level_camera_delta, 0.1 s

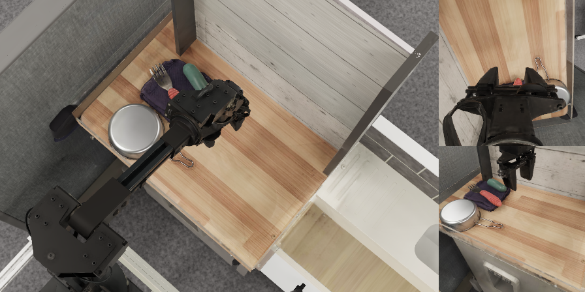R 0 934 276, 0 100 0, -81 0 -58, 37. Camera 1037, 0 97 26, 100 0 0

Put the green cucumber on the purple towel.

R504500491499502500501
